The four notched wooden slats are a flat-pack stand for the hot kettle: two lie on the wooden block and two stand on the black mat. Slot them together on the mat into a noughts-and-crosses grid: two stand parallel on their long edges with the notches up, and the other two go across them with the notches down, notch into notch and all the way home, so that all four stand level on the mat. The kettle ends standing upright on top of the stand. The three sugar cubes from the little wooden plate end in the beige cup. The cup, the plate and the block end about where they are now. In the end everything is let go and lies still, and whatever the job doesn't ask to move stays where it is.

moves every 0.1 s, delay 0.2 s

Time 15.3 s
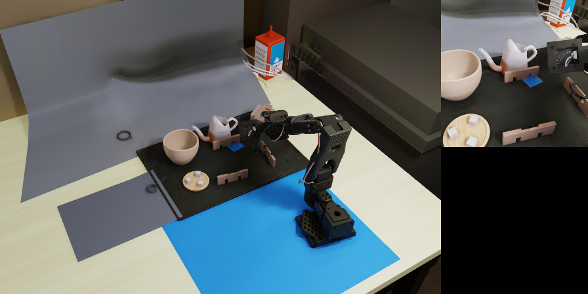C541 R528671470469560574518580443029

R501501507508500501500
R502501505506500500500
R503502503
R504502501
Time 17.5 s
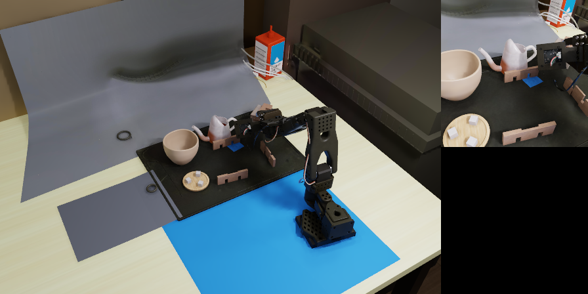C541 R525674479468551580519586453016

R499484502501500501489
R499485501501500501492
R500492500500500500494
R499496501
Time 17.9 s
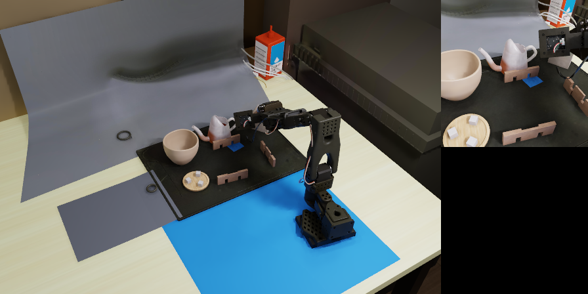C541 R525668480468549581518587455006

hold
hold
hold
hold
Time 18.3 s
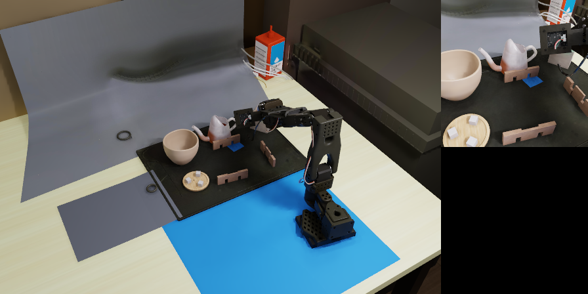C541 R525667480468549581519587454005

hold
R499487499496502503496
R499476499491505506496
R497475499490506508496
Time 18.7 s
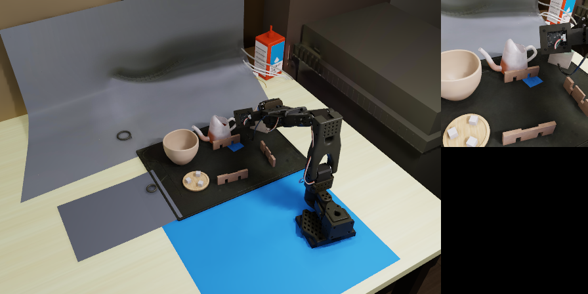C541 R525667479469551580518586452005

R496480499489507508496
R497487499488507508496
R499490499488508507496
R501493498488509506496
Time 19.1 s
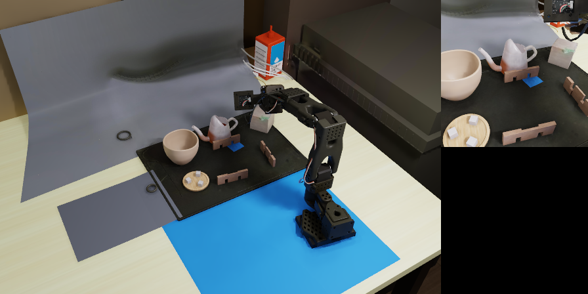C541 R526659479472562573504577436005

R501495497488509506496
R503497496488510506496
R505499496488511505496
R505502496488511505496
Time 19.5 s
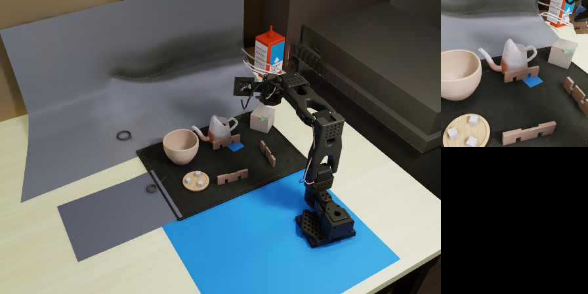C541 R527655478475572565487564424005

R505503495489511505496
R505505493489512504496
R506507493488512504496
R507509493489512503496
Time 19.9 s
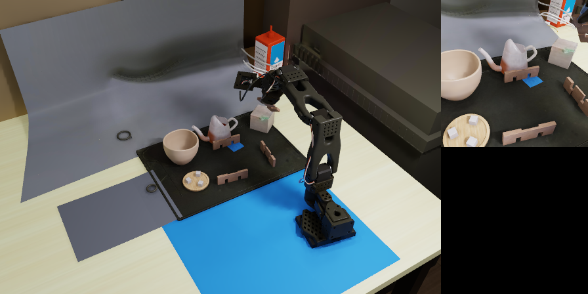C541 R528656475479580555471549418005

R507509493490513503496
R507510492489513503496
R508510491488513502496
R508509491489513502496
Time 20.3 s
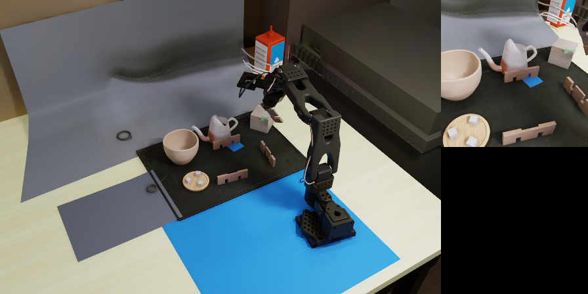C541 R531659472484588545453534418005

R507509493490514502496
R507509492489514501496
R507509492489514501496
R507508492491514501496
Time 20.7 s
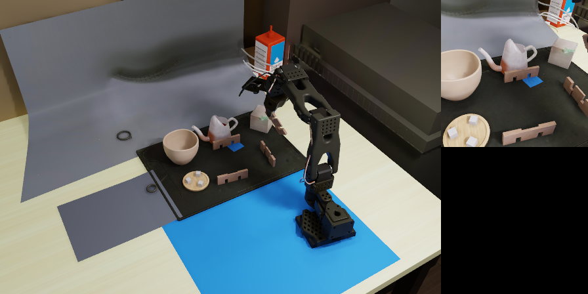C541 R534663468489594533437519425005

R507509492491514500496
R507510491490514500496
R507510491489514499496
R507509491490515499496
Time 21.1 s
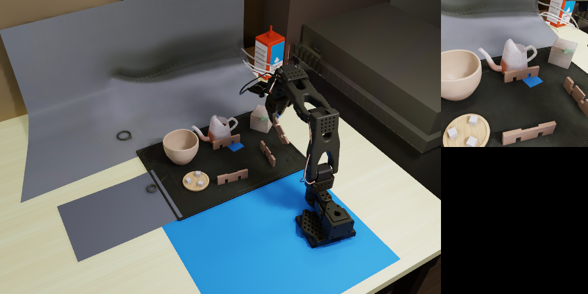C541 R536666465493597522423509437005

R507509492490515499496
R507510491490515498496
R508513490490515498496
R505516495493510498508
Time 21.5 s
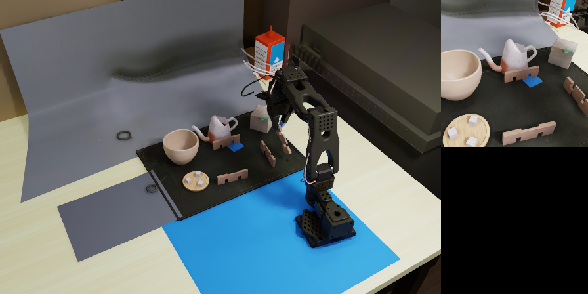C541 R539670461498600508411502455005

R502519500496505499500
R497517506499502500500
R494514510500500500500
R494515510
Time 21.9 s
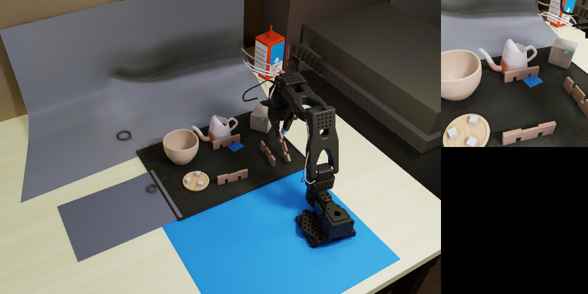C541 R540675460500600502406501465005

R495516507
R496513504
R498511503
R498510502
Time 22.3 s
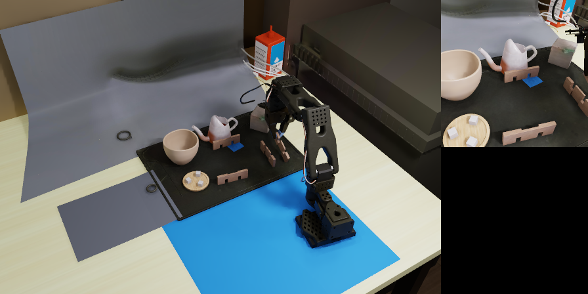C541 R539680464500600503406501466006

R498511501
R498509501
R499509500
R499509500
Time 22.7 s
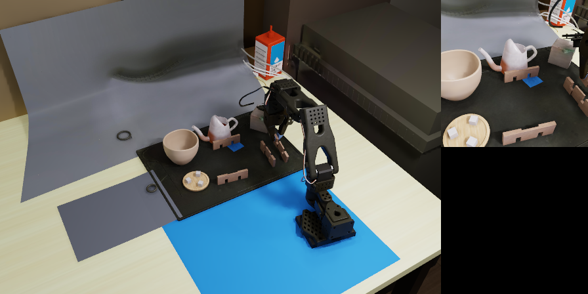C541 R539683465500600502406501466006

R499505500
R499502498
R499501499
hold
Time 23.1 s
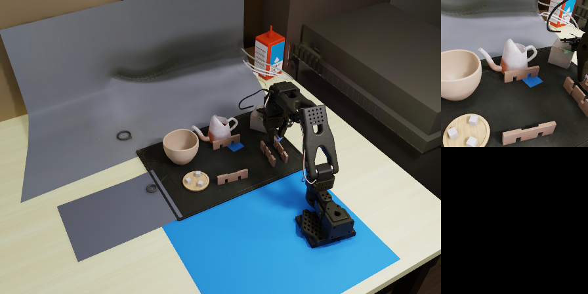C541 R538685466500600501406501466006

hold
R499502499
R499502499
hold
R500498499
R501495498
R500495498
R499498498499499500500
R499499498
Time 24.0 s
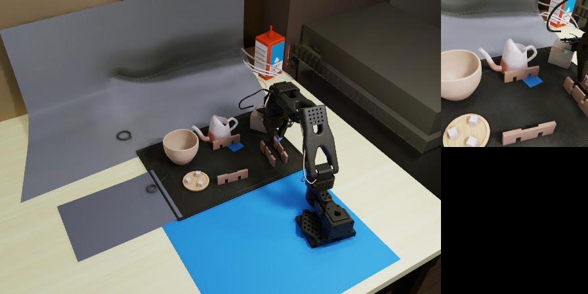C541 R538684466500600502406501467006

R498499498
R499503498
R499506498
R499505498
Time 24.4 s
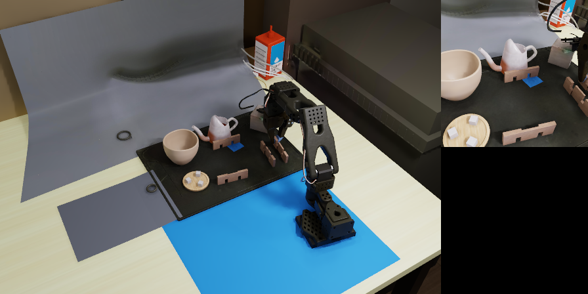C541 R539684465501600501406501466006

R499504499
R499505499
R499504498
R500503498
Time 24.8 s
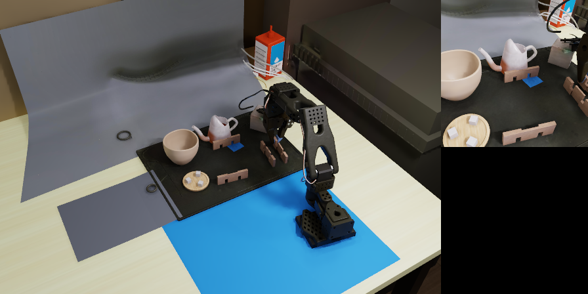C541 R538685466500600502406501466006

R500503497
R500503497
R500503497
R500503497
R499503498
R499503498
R500502498
R500502498
R500502498
R500501498
hold
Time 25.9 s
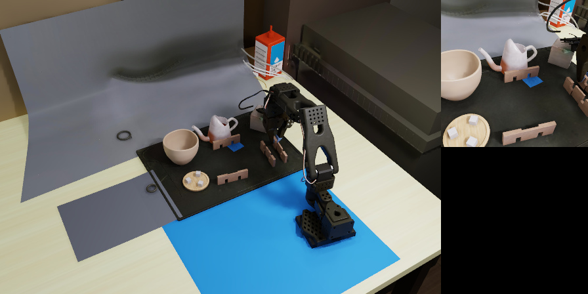C541 R538685466500600504406501466005

R500501499499499500514
R500501499499500500509
R500501499499500500505
hold
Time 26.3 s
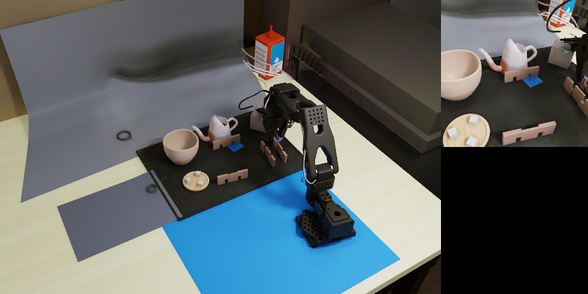C541 R538685466500600504406501466012

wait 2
R498499500
R497497501500499500500
R498497500
R499498500
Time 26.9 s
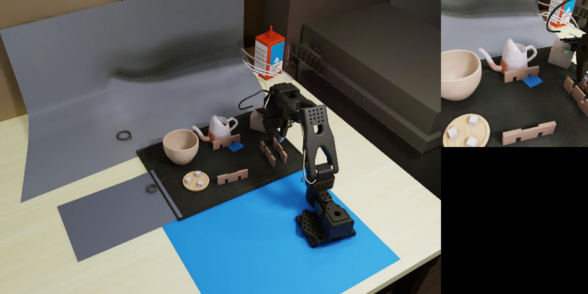C541 R538685466500600503406501466015

R499498501
R498498500
R499498500
R499498500
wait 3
R498484501502497500500
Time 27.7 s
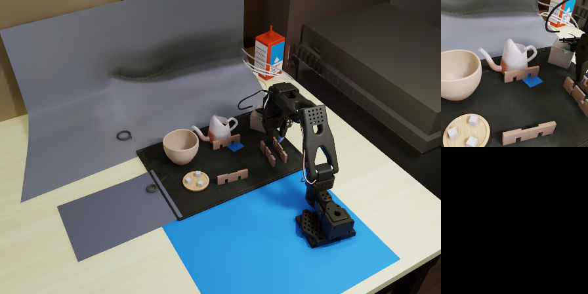C541 R538685466500600503406501466015

R497469502502495501500
R494472507506491502500
R492482510509487503500
R490487508509485503500
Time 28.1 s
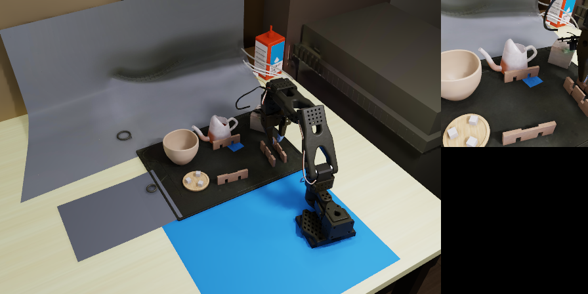C541 R537681463502600496409500459015

R489488509510485503500
R489489509509485503500
R490489509509485503500
R490489509509485503500
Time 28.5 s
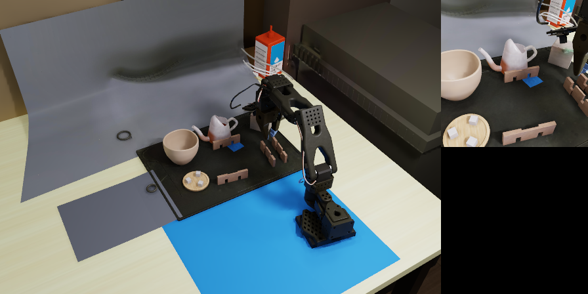C541 R533679464500600501421501439015

R490489508509485503500
R489489508510485503500
R489490509510485503500
R489490508509485503500
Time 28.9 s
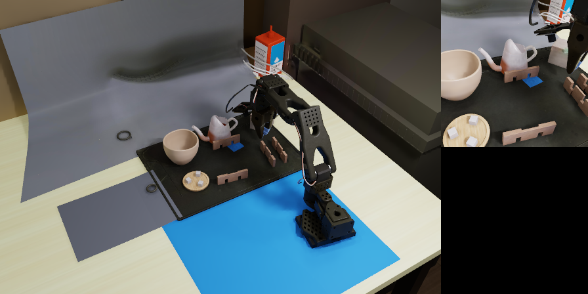C541 R528677465498600507438504422015

R489490508508485502500
R489490508508485502500
R489489508509486503500
R489490508509486502500
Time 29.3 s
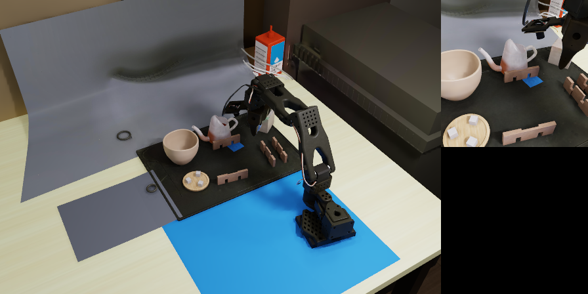C541 R523676466494599513459509409015

R489490508509485502500
R489490508509485502500
R490491508509485502500
R491492508509486502500
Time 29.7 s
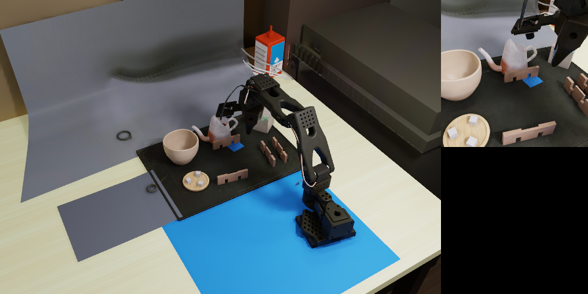C541 R519675467491598517482515403015

R491494508508486501500
R492495507507485500500
R493496507507485500500
R495498507506486500500
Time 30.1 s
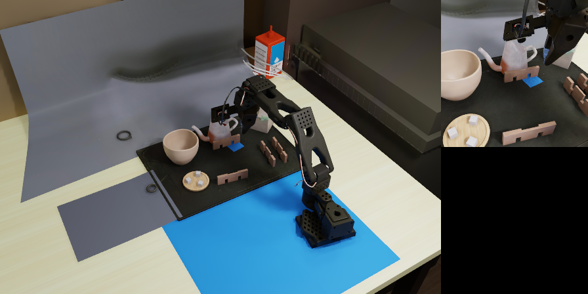C541 R515675468488597520506521402015

R496499507506488500500
R497497507506492501500
R499498507504494501500
R500499507504493500500
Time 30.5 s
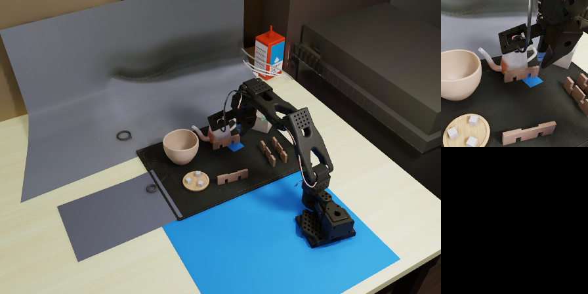C541 R513677468487597520527523406015

R501500506503493499500
R500497507504494500500
R500496507504498502500
R500493507505500503500
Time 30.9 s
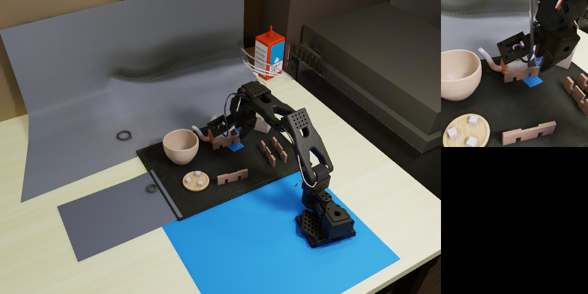C541 R512680468489598518539521410015

R501492507504501503500
R501492507504501502500
R501492506504501503500
R501492506504501503500
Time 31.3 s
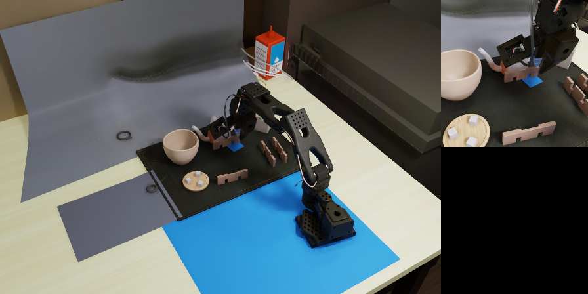C541 R512680468488598518541522411015

R501494505502501502500
R501496503
R500497502
hold
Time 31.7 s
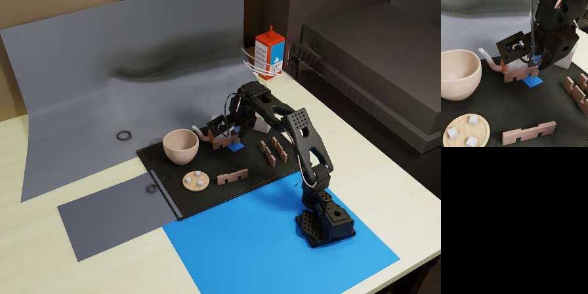C541 R512679469487597521541525412015

hold
hold
hold
R501502502500501500506
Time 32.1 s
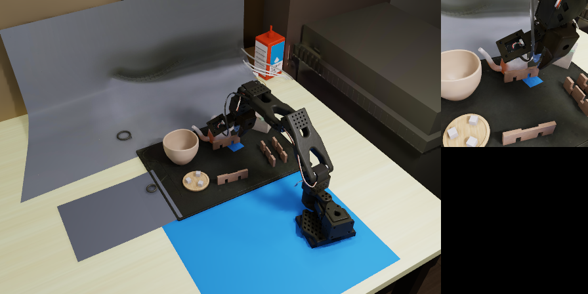C541 R511679469486597522541525412015

R503505503500501500506
R502508504
R501509504
R501509503
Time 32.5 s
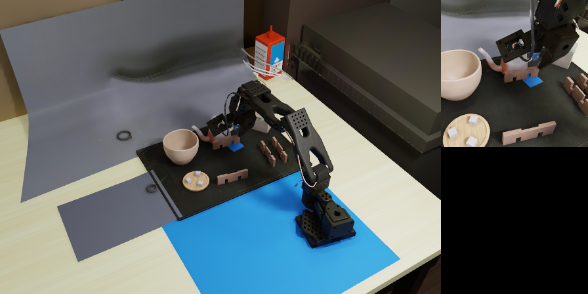C541 R511679470486597522541525412019

R501504503
R500505503500501500494
R500507504501501501494
R501506503
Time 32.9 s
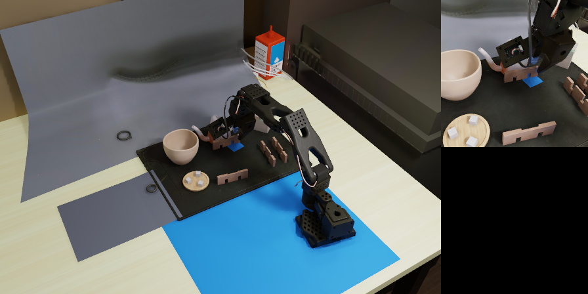C541 R511682470487597521541524412020

R502503501499501500485
R502502501499501500486
R502502500499501500494
R502502500
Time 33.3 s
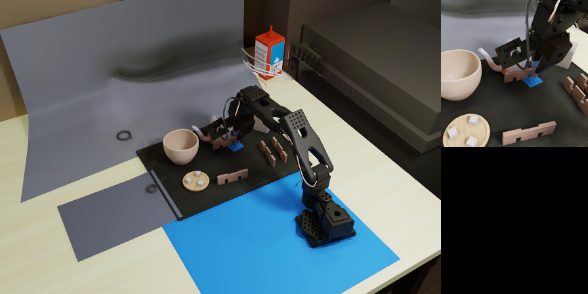C541 R511683471486596523540526412006

R502501501
R502501501
R502502500
hold
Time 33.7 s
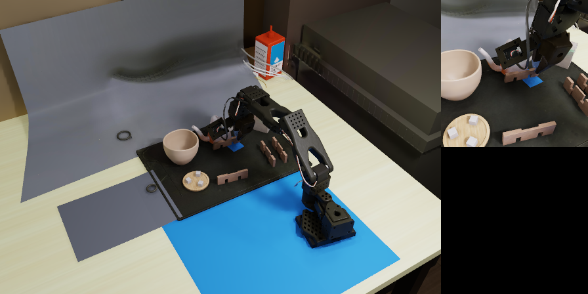C541 R511683471486596522540526412005

hold
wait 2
R500494496499499499496
R501486493498498499496
R505490485494498496496
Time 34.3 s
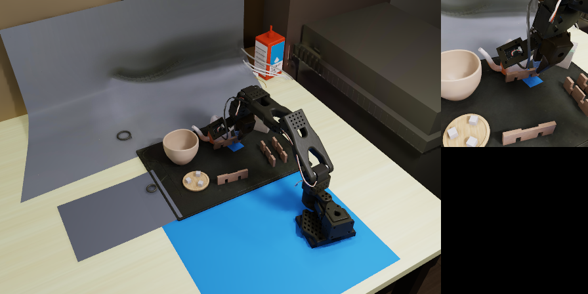C541 R511683471486597522540526412005

R506496480491497494496
R504499485493497495496
R503500488495497496496
R503500486494497496496
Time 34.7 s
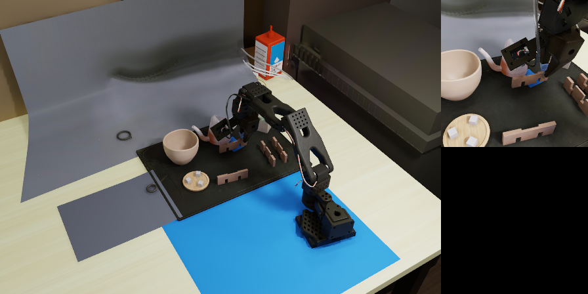C541 R515681466493599512541514410005

R503500486494497496496
R501500489496497497496
R499502492497497498496
R498504494498498499496
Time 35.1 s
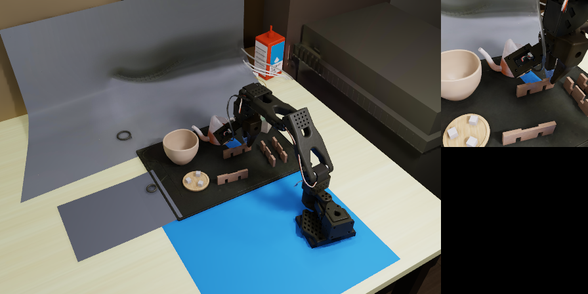C541 R517682462498600504543504410005

R498505495
R498506496
R498507497499498500496
R497504498
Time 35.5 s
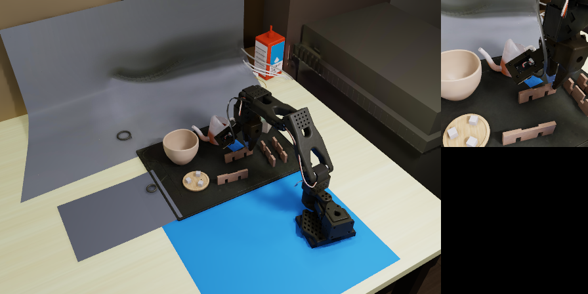C541 R518683460500600501544501410005

R497503498
R498503497
R498503497
R497503498
R497503498
R498502498
R498501498
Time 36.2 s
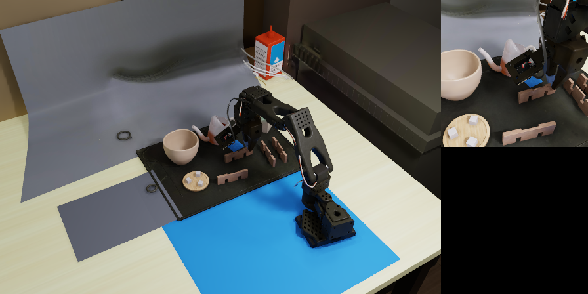C541 R517683460500600502544502410005

R498502498
R498501498
R499501498
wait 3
R500500499500500500516
R499500499500500500516
R500500500500500500512
R503496505
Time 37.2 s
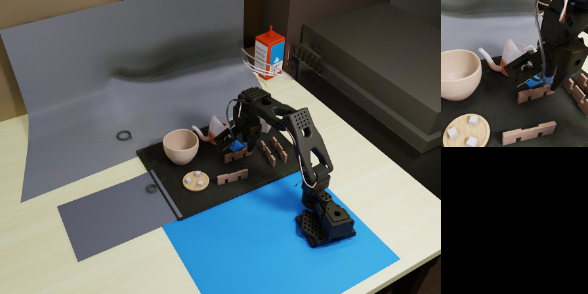C541 R516685459500600501546501411012

R502496504
R501497503
R501498502
R497495499
R493491496501502501500
R492493495
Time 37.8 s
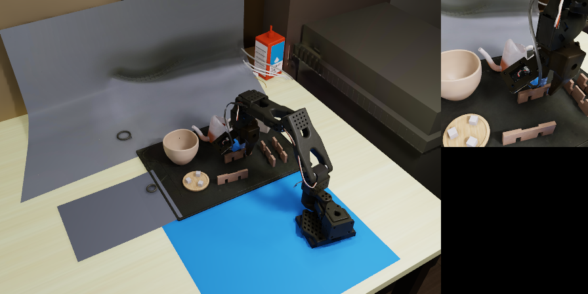C541 R516685458501600500547499412019

R492497495
R492499494
R492498494
R492498495500500500500
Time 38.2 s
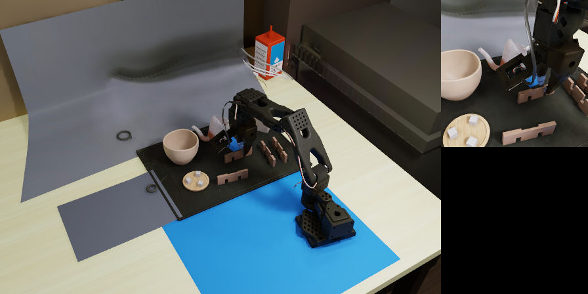C541 R514683457500600501544501410019

R495499497
R497499498
R498500498
R499500498
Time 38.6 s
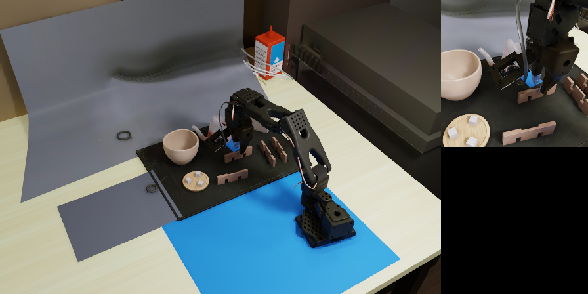C541 R512682456499600502544502410019

R499500498
R499500498
hold
hold
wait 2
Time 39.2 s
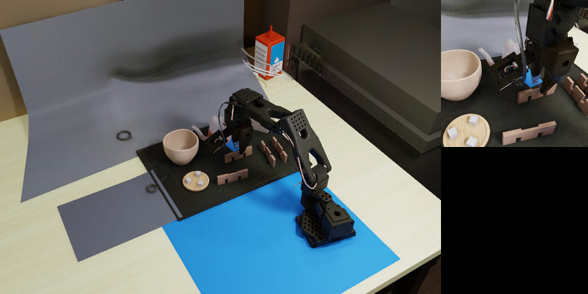C541 R512682456499600502544502410019

R500503501
R500506501
R501506501499500499500
R501505502499500499493
R501503505500501500493
R501501505500501500483
R501501502500500500486
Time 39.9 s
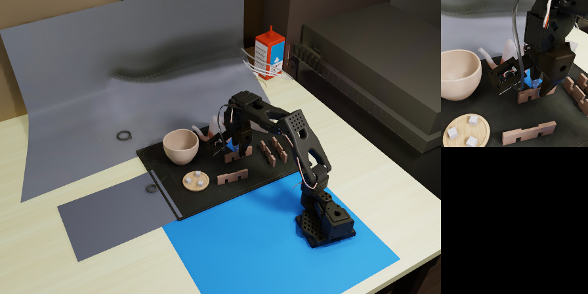C541 R512684456500600501544501410016

R501500501500500500495
R502499502
R501500502
hold
